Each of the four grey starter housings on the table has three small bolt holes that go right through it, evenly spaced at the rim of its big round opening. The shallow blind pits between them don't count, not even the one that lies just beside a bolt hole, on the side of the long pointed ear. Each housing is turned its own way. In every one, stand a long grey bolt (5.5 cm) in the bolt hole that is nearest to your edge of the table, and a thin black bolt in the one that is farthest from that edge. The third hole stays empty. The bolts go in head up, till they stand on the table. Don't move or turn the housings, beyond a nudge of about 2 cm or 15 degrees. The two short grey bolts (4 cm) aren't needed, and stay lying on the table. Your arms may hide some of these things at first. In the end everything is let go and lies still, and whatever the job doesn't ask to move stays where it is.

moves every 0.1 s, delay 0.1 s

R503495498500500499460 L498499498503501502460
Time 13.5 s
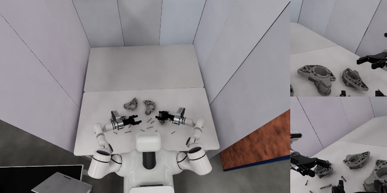C561 R520812380413531537547539579063e572761307 L483813372587532538548464420063e434764298

R507491497500500499460 L496497496505502505460
R524490487499502492468 L493498491516506515469
R541490479498504484487 L491500489526510524488
R552494473499505479500 L491501487530514528500
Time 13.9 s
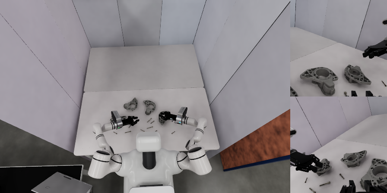C561 R528807378416538539552536578022e572763302 L481812370584539538547486413022e435766294

R555500470498505477500e512507464 L491502488530516530500e497506469
R558504470498506476500e516504464 L490502489529518531500e489504471
R561505471499507475500 L485502490529518532500
R554511474498506479500 L483503491527520532500
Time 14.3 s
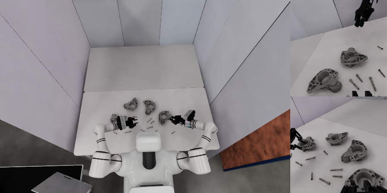C561 R550806368436563544567517573020e575766289 L478812365572558539516540410020e435768284

R545513477498504484500 L488502490525522532500e482498483
R528512485499502491500e512497481 L488502491523525532500e472496488
R513510492499501496500e511497485 L483503491522526533500
R506505498 L482503492520528534500
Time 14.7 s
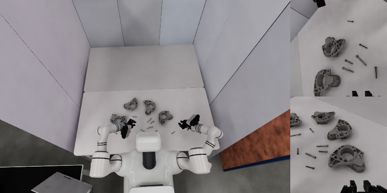C561 R565811361451574546572504569020e579766281 L473814361552576540455564437020e427767278

R503502499 L486502491519529533500e469490507
L486502493517531533500e467487517
L484502494515532534500
Re509497493 L485501494512533534500
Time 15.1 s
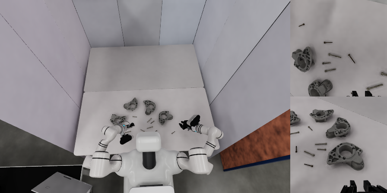C561 R566811361452574546572504569020e580766279 L469815356530587540410540481020e418763283

Re511496491 L488500494510533533500
R503500499 L487500495508534532500
L489500495506535532500e498481547
L488501495503535533500e505478552
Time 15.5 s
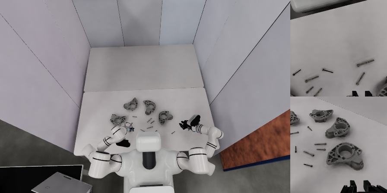C561 R566811361452574546572504569020e582765278 L465817351508592538405496531020e416758297

L488500497501536533500
Re509496493 L489500496499535532500
Re510496493 L491502494496535532500
R503500500 L493503493493535532500e535480537
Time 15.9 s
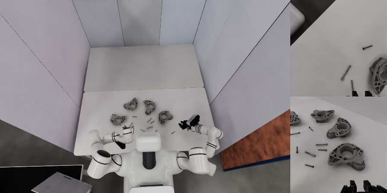C561 R566811361452574546572504569020e584764277 L459818348483592536444461573020e423751315

L493503494491535531500e537479533
L492503494489535531500
L493505493487533530500
L494508491484531530500
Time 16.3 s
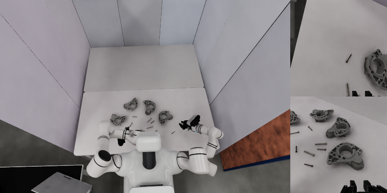C561 R565811361452574546572504569020e585764276 L455820345461585534505465594020e437745325

Re507496495 L492511490482531530500e546490507
Re508496495 L494518490484525524500e538496500
R502500499 L495522492487519518500
L498519493493509509500
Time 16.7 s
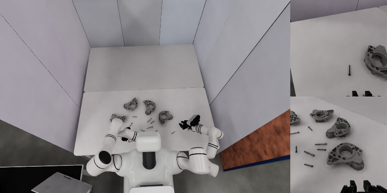C561 R566811361452574546572504569020e586763275 L451827341444576532547497588020e450743327

L501514495498502502500
L501507498
L500503499
hold
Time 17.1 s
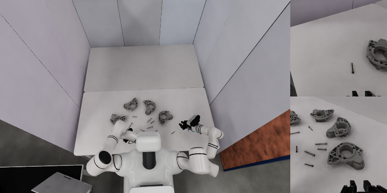C561 R565812361452575546572504569020e586763275 L451830340443576532548500588020e453745325

hold
hold
L496501503
L491501505
L480503512
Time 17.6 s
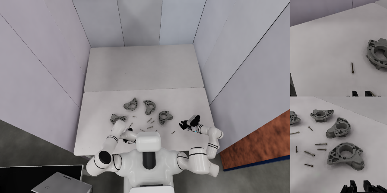C561 R565811361452574546572504569020e587763275 L450831341443576532548500587020e451745325

L472506516e471504501
L469508518501500501500e468507497
L472510513
L480509509
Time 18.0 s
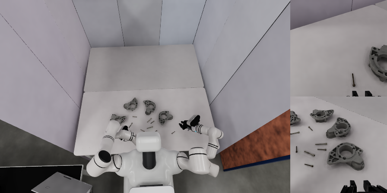C561 R565811361452574546572504569020e587763275 L439834347443575533549500587020e442746325

L485509508
L488510506e486511489
L490510505e486514487
L490509501
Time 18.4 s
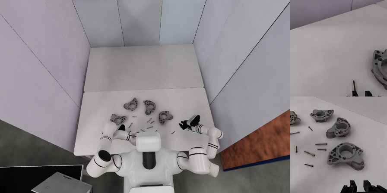C561 R565811361452574546572504569020e587763275 L434837350443575533549500587020e438748323

L497506499
L499505500
L499506501e496509490
L499507501e496510489
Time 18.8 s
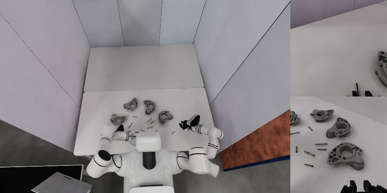C561 R565811361452574546572504569020e587763275 L433840351443575533550500587020e436750320

L498508498
L499507498
L500505499
L501503499
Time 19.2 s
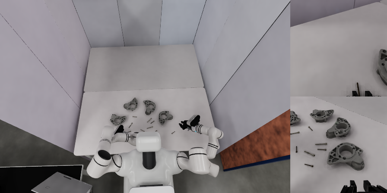C561 R565811361452574546572504569020e587763275 L432842350442575532549500587020e436752318

hold
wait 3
L500501500
L500502500
hold
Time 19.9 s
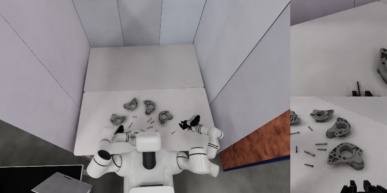C561 R565811361452574546572504569020e587763275 L433843350443575532549500587020e436753318

L500502500
hold
L500502500
L500502499
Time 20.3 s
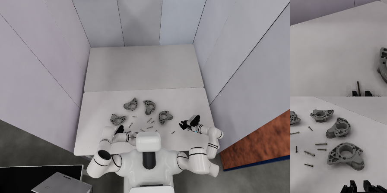C561 R565811361452574546572504569020e587763275 L432843350443575532549500587020e436753317

L500502499
L500502500
L500502500
L500500500
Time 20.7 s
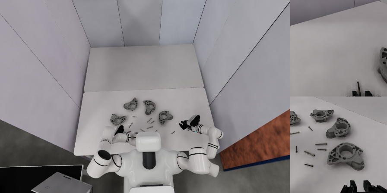C561 R565811361452574546572504569020e587763275 L432844350442575533549500587019e437753317

hold
hold
hold
hold
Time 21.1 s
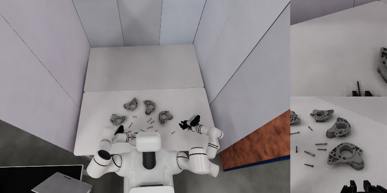C561 R565811361452574546572504569020e587763275 L432844350443575533549500587019e437753317

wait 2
L499501500500499500492
L499502500500499500492
L500502500500500500495
L502502499
L502502499500500500488
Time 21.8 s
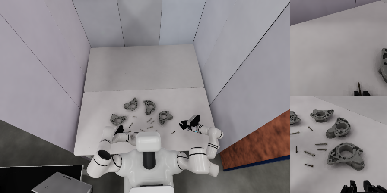C561 R565811361452574546572504569020e587763275 L432844350442575532548500588012e437753317

L502502499499500500488
L501501499499501500495
L501501499500500499495e498503496
L502501499500500499495
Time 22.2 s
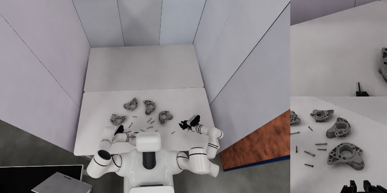C561 R565811361452574546572504569020e587763275 L432844350442575532549500587006e437753317

hold
hold
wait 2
L501496500
L501490500
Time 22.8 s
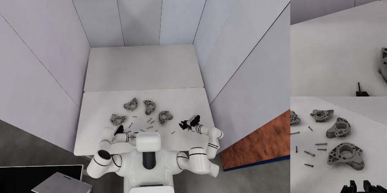C561 R565811361452574546572504569020e587763275 L433844350443576532549500587006e435753317

L499476510508494492495
L498463521516487485495
L494466528522480477495
L495475530525475470495
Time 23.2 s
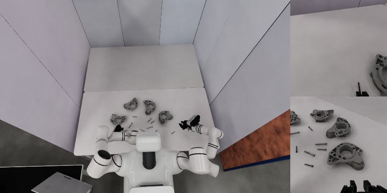C561 R565811361452574546572504569020e587763275 L436834355455581538530474592005e424750316

L493482528523473467495e446483486
L493486527521473465495e449482481
L493488528519473464495
L492490527517472463495
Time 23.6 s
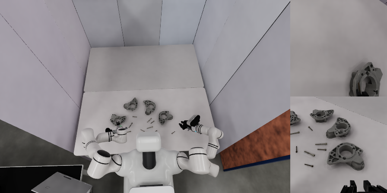C561 R565811361452574546572504569020e587763275 L437830365478584549480447582005e408745310

L492493525513472462495
L492495524510473461495e475499454
L492497524508474461495e484502458
L493500522506475460495
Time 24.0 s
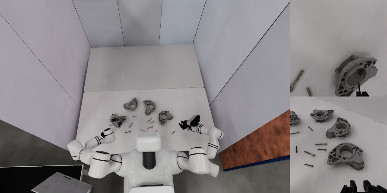C561 R565811361452574546572504569020e587763275 L438826377507577563419468548005e396745292

L494503519503480467495
L495505516501486475495
L497502511500493488495
L496501506500498498495e505506497
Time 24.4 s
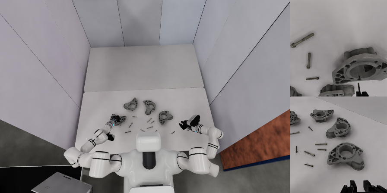C561 R565811361452574546572504569020e587763275 L437827383520570569404499529005e395747284

L497500503e505506496
L497503499
L496502499
L496501500
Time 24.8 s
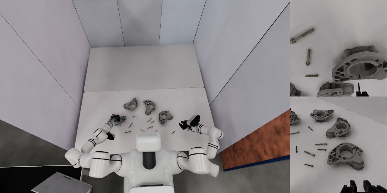C561 R565811361452574546572504569020e587763275 L438827384521569569404501529005e397748284

L496501500
L497500500
L497500500
hold
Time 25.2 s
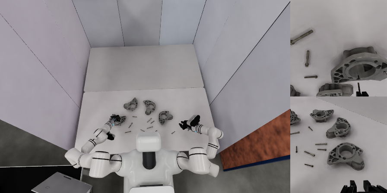C561 R565811361452574546572504569020e587763275 L437828384520570569404500529005e397748284

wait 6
L500501500
L500502499
L500503499
L501503499
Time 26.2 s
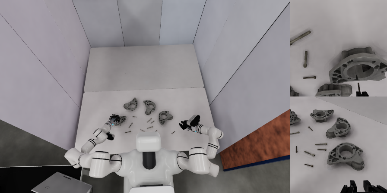C561 R565811361452574546572504569020e587763275 L436828384520570569404499528005e397748284

L502503499
L503503499
L502503499e505506496
L502503499e505506496
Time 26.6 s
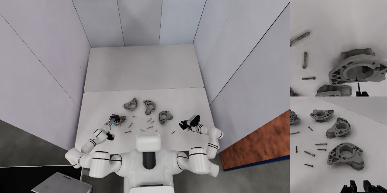C561 R565811361452574546572504569020e587763275 L436828384520569569404498529005e397749283

L502504498
L502504499
L502504499
L503503499
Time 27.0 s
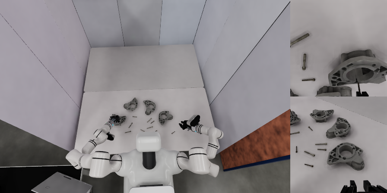C561 R565811361452574546572504569020e587763275 L436829384520569569404499528005e398750283

L503503499
L502503499
L502503500
L502503500
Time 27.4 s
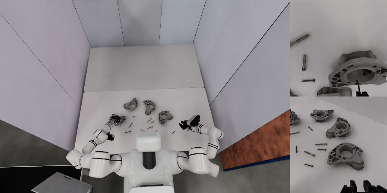C561 R565811361452574546572504569020e587763275 L436830384520569569404499528005e398750283

L502502499
L502502499
L503502499
L503502499
L502502499
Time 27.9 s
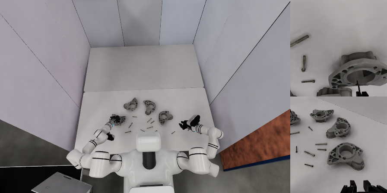C561 R565811361452574546572504569020e587763275 L436831384520569569404499528005e399751283

L501502500
L502502500
L502501500e504504497
L501502500
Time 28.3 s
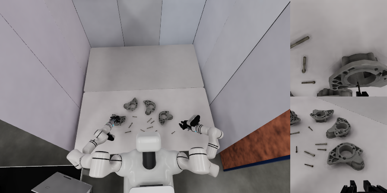C561 R565811361452574546572504569020e587763275 L437831384520569569404499529005e399751283

L500503499
L500503500
L500503500
L499504500
